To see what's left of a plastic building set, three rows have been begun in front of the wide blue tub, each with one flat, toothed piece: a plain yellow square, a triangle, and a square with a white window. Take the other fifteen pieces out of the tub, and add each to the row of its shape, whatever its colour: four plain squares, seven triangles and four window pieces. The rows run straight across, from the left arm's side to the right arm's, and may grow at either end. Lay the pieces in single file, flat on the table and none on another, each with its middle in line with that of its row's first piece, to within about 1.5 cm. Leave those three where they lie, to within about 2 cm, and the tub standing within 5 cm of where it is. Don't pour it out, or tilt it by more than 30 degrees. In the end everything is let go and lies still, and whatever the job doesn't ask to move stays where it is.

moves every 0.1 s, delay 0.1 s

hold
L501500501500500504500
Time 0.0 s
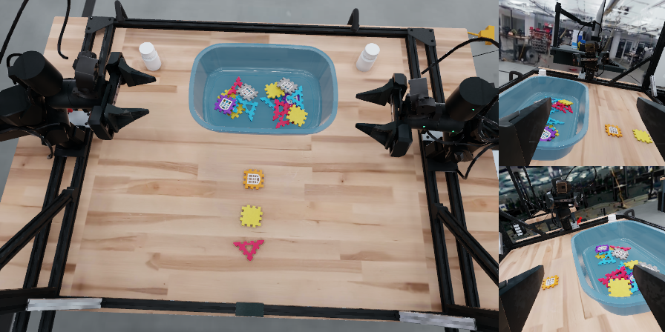C572 R558653334402512516518523596080 L453643336600497499499482402080

L503498501499500508500
L504497501499501511500
L506497503499501513500
L508497504498501516500
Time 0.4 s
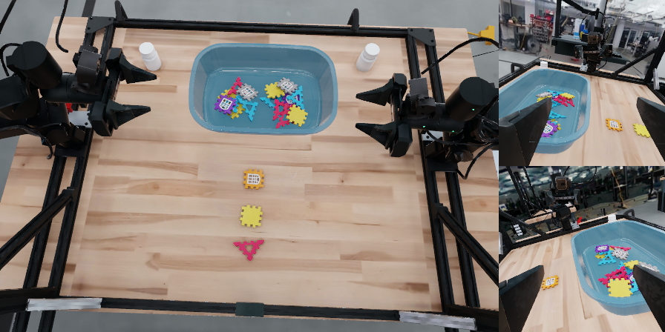C572 R558653334402512516518523596080 L454642337599511499501481402080

L509496504498501518500
L511496505497502520500
L513497506496503521500
L514499508495503522500
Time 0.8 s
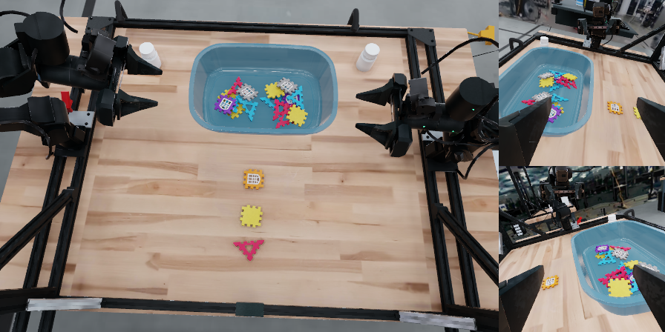C572 R558653334402512516518523596080 L458640339593537496505478403080

L515501509495503522500
L516503509494503522500
L517504509493504521500
L517505510493504520500
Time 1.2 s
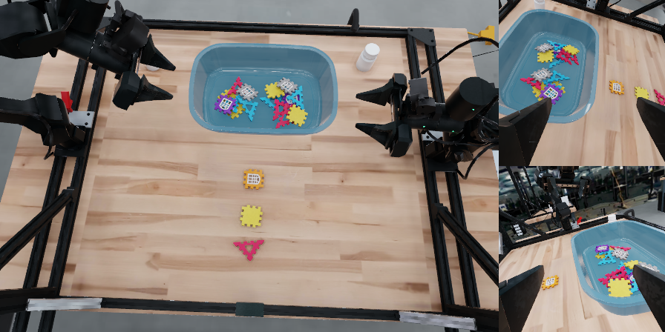C572 R558653334402512516518523596080 L465642343576563488509471405080

L515507510492504519500
L514508509492504517500
L513508509493503515500
L511508508494503512500
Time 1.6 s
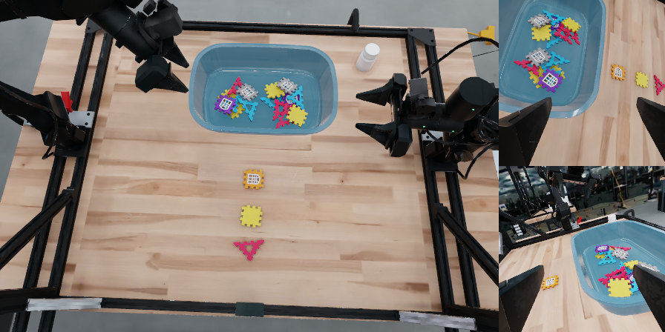C572 R558653334402512516518523596080 L471645347558578477512464407080

L508508506494502510500
L506506504495501508500
L504504502497501505500
L501502501
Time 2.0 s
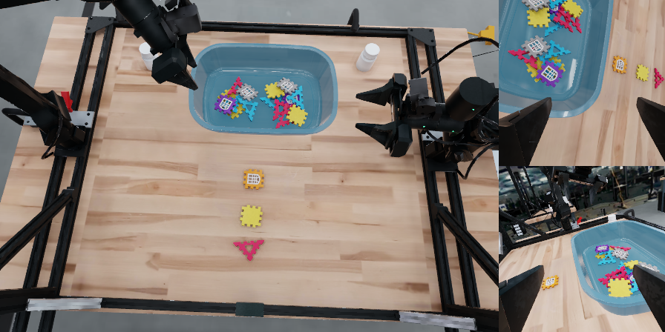C572 R558653334402512516518523596080 L473647349549582471514460410080

hold
hold
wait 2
L502504501502502501500
L508511505506507505500
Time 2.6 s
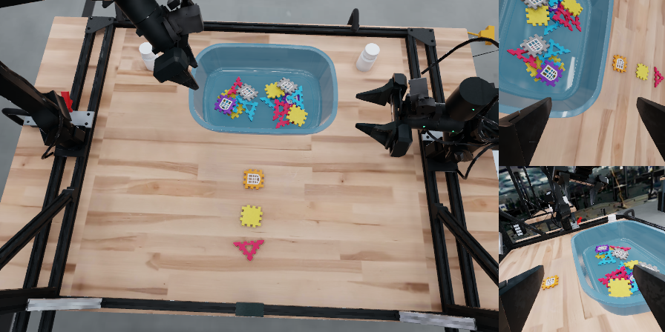C572 R558653334402512516518523596080 L474647349548582471513460409080

L515523509512513510500
L520535511516520514500
L523543511518525517500
L522548511518529519500
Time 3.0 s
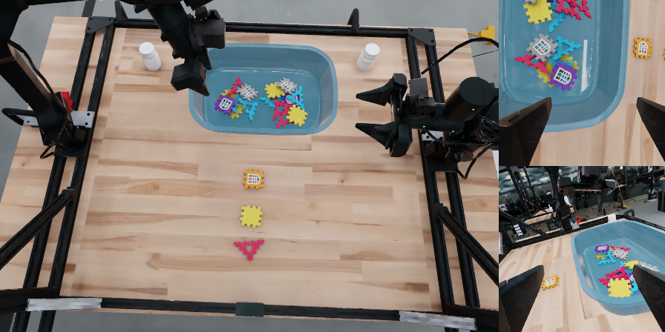C572 R558653334402512516518523596080 L481660353526594478494479402080

L519549509517530519500
L515546506514528518500
L510537504511523515500
L505523503507515509500
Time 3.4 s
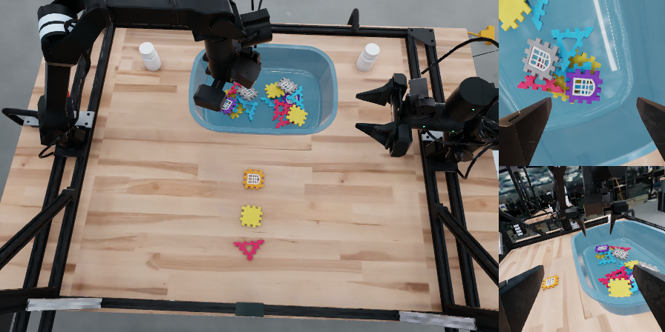C572 R558653334402512516518523596080 L487678355496600493460492409080

L502509501503506503500
hold
hold
hold
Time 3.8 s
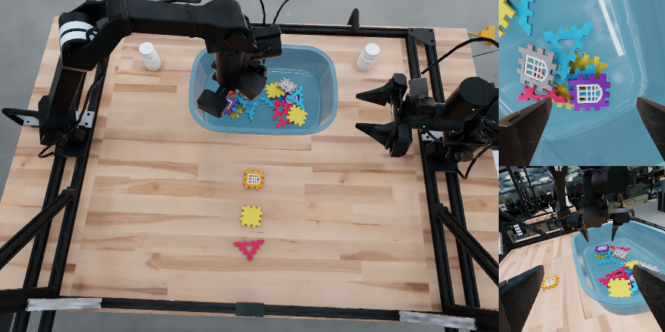C572 R558653334402512516518523596080 L488680356493600496455493411080

hold
L500506501501500498480
L499512501502499496480
L499516501503499494488
L500515501503499494500
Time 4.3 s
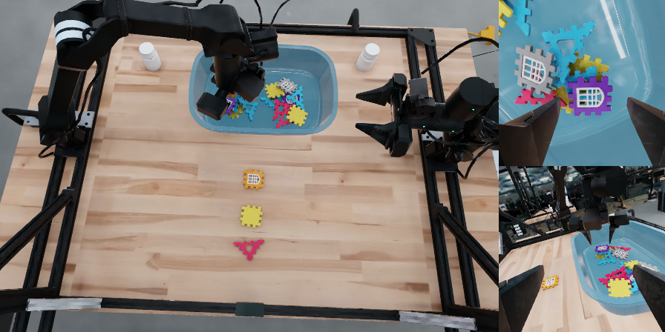C572 R558653334402512516518523596080 L487684356498600498455497411061

L500510501502499496500
L500508501
L500508500
L501506500
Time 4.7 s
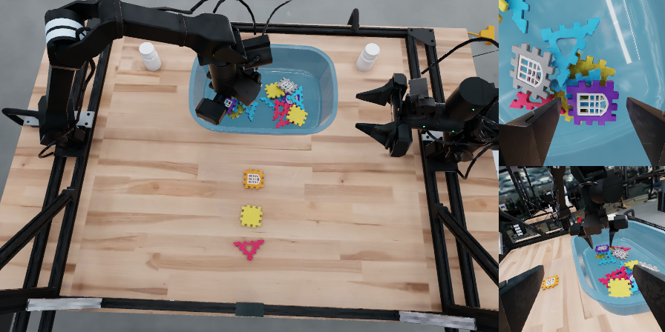C572 R558653334402512516518523596080 L487688356501600500456501410061

L501505500
L501502500500500500476
L500501500500500500476
L500500500500500500485
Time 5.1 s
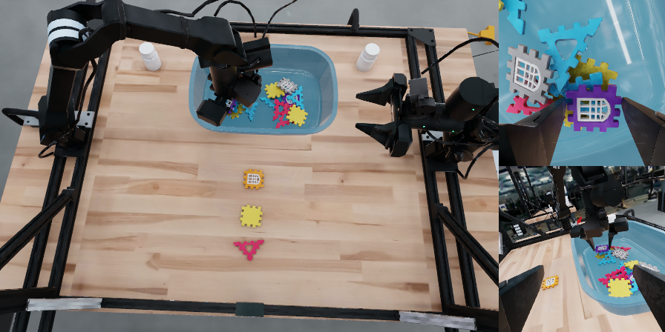C572 R558653334402512516518523596080 L487689356501600500456501410044

L499500500500500500493
L500500500500500500493
L500500500500500500494
L500482500500500500504
L499464500500500500490
L500450489
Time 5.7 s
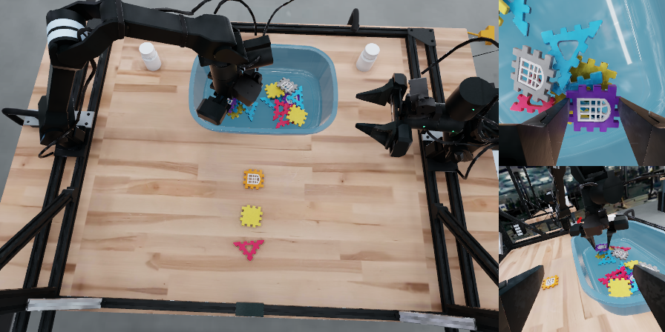C572 R558653334402512516518523596080 L487683356501600500456500410044

L500448477500500499504
L501455463
L501463455
L502467450
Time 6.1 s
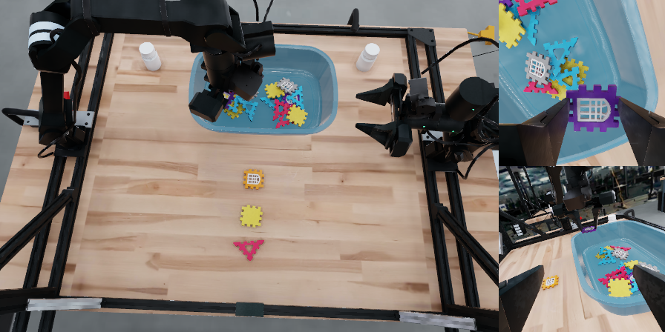C572 R558653334402512516518523596080 L488665343502600501456501410044

L502466450499500500500
L501479471
L500494491
hold
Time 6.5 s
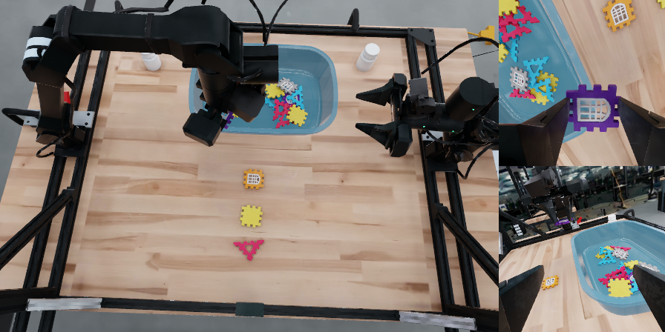C572 R558653334402512516518523596080 L488656330502600499456500410044

hold
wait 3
L502506495500503500500
L507524481500509500500
L511545465501516501500
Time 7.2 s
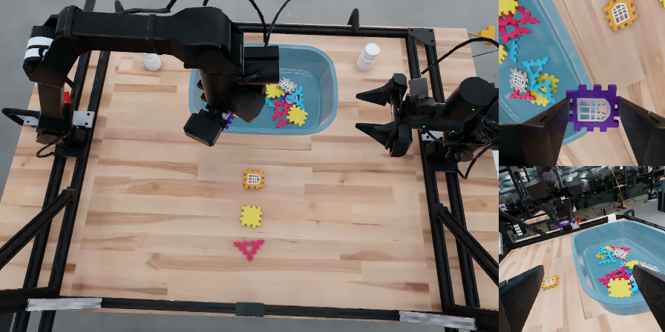C572 R558653334402512516518523596080 L489660328502600500452501412044

L509560453502521501500
L503563451501521500500
L497556458501519500500
L496536473501513500500
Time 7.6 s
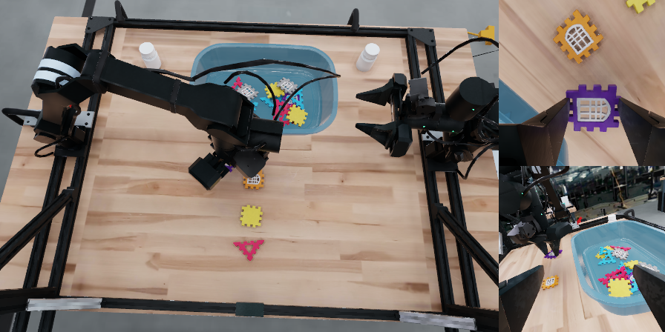C572 R558653334402512516518523596080 L491684309501600501429501429044

L498515489501505500500
L500503498
hold
hold
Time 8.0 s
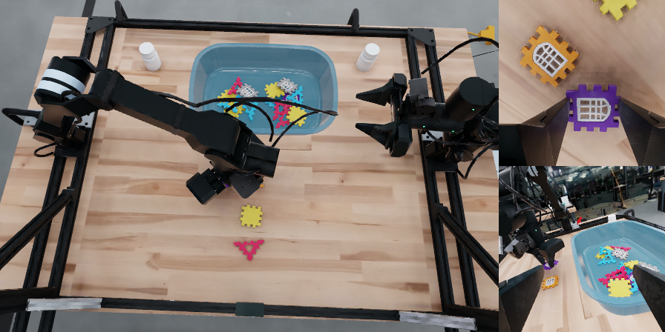C572 R558653334402512516518523596080 L490688306501600501426501433044

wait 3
L499506500
L498511499499500500500
L499515500
L499514499
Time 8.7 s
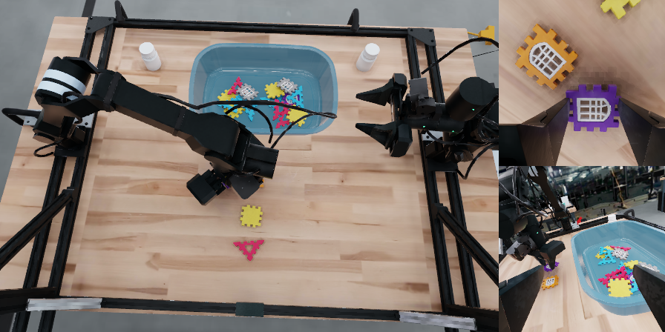C572 R558653334402512516518523596080 L490691307501600501426502433044

L499508499499500500517
L500501500499500500517
L499482500499499500512
L499465500500498499500
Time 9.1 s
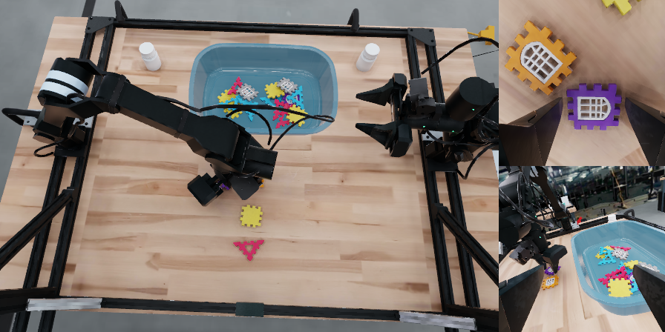C572 R558653334402512516518523596080 L490691307501600500426501433059

L500449500498491497520
L499443500497485496520
L500439500497482494512
L499440499497482494500
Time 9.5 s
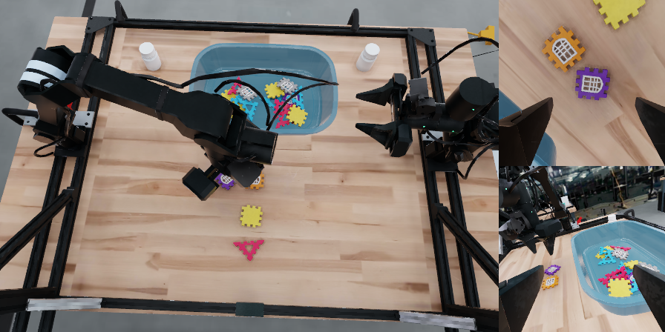C572 R558653334402512516518523596080 L490669307507600498439503421078

L499440500496482495500
L498440501496481495500
L499464500498489497500
L500488499499497499500
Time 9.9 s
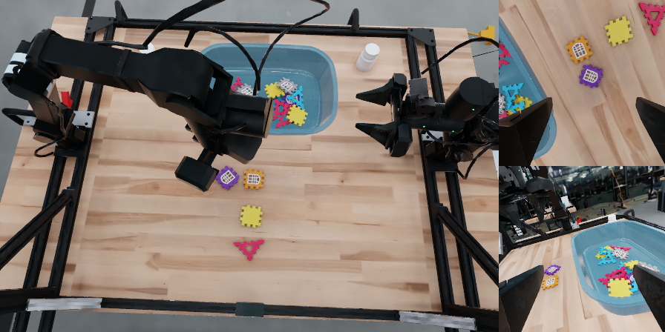C572 R558653334402512516518523596080 L489647307514599496460502408078

hold
hold
hold
hold
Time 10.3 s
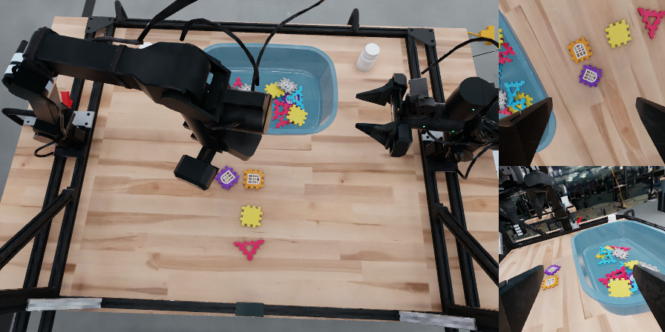C572 R558653334402512516518523596080 L489648307513599496459502409078

L501502503500498500500
L506507511500491501500
L511513523500482503500
L516519535500474504500
L518526545501468505500
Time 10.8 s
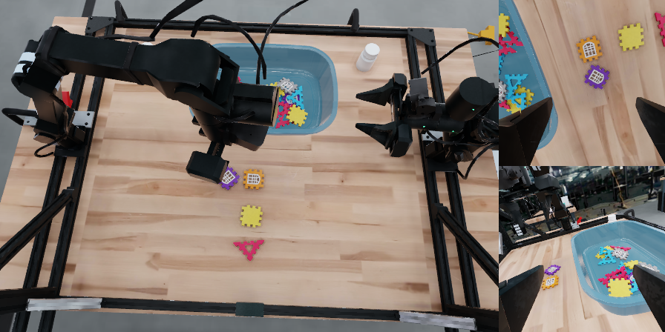C572 R558653334402512516518523596080 L493653315511599499479501402078

L517531553501462505500
L514535559501458506500
L510537564501457506500
L505538566501457505500
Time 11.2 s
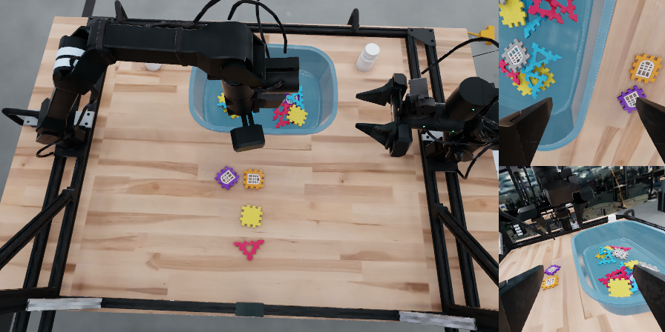C572 R558653334402512516518523596080 L499666338501600505534504406078

L501537564501458505500
L496536560502460505500
L493532552502465505500
L490528543502471504500
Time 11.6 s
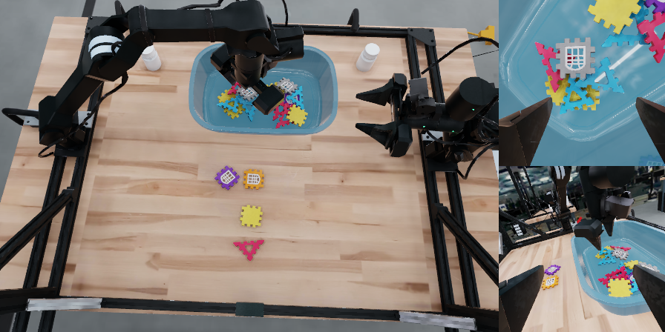C572 R558653334402512516518523596080 L498681362491599506578510438078

L492521532501478503500
L495512519501486502500
L499505508501494500500
hold
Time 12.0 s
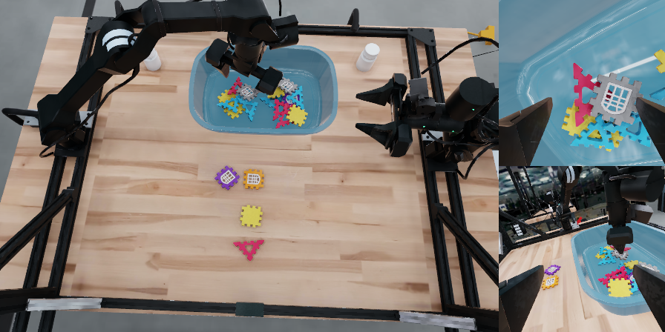C572 R558653334402512516518523596080 L495687370487599505589514457078

hold
hold
hold
hold
L502500496498506499481
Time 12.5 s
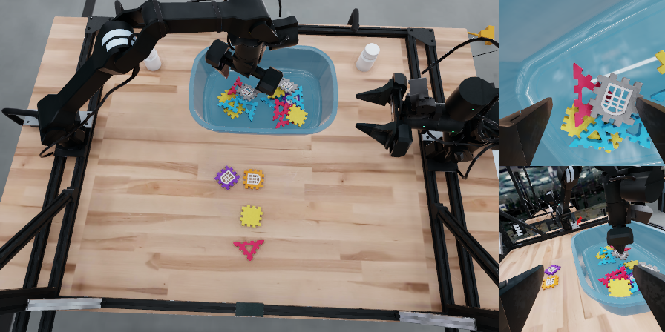C572 R558653334402512516518523596080 L496687370488599505589513457078

L503500493497512497481
L504500490496515496488
L504501490496515496500
L504501491496514497500
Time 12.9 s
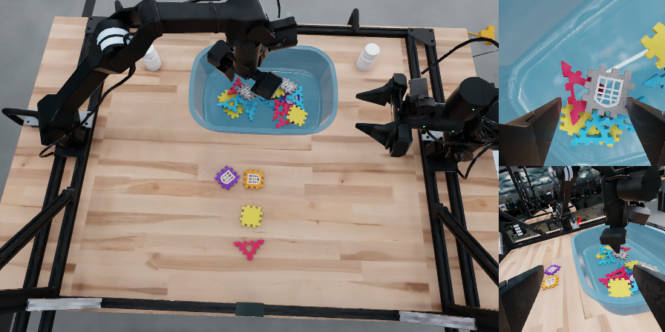C572 R558653334402512516518523596080 L497687367493600502580507441061

L504500491496514497500
L502504494498508498500
L501508498499503499500
L501507500
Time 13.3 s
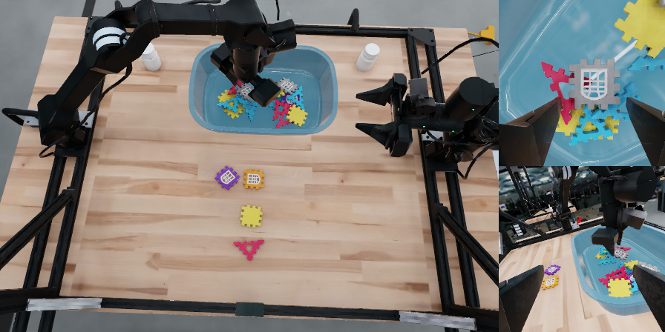C572 R558653334402512516518523596080 L498688364496600499572503431061

L500504501
L500502500500500500476
L499502500500500500476
L500501500500500500486
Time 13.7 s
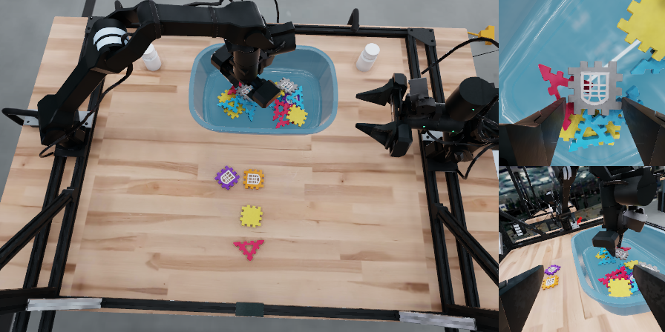C572 R558653334402512516518523596080 L498689365496600499572502431044

L500500500500500500493
L500500500500500500493
L500500500500500500493
L500482499
L500464500501502499490
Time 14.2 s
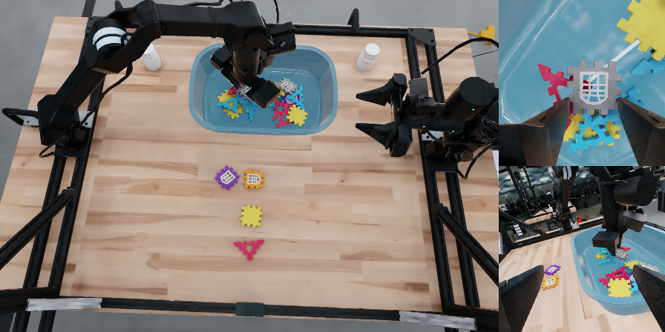C572 R558653334402512516518523596080 L498688365496600499572502431044

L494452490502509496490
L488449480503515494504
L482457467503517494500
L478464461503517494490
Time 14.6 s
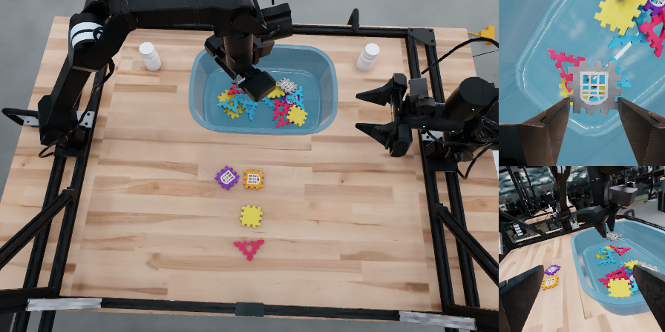C572 R558653334402512516518523596080 L494668357503600502560500420042

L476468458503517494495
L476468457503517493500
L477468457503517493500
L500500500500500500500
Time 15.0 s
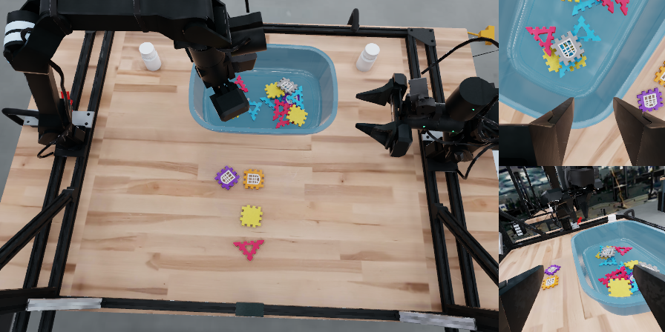C572 R558653334402512516518523596080 L485655340513599504539498408036

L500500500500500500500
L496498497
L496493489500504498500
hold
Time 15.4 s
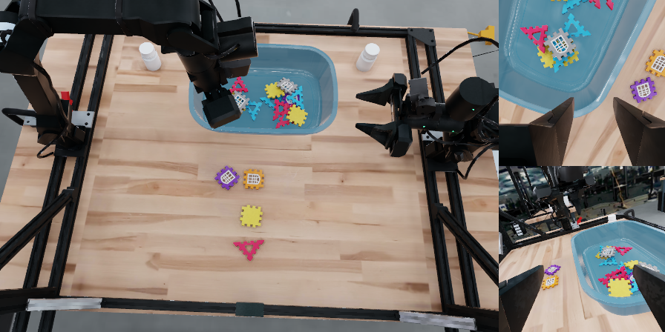C572 R558653334402512516518523596080 L484655340513599503538498408036

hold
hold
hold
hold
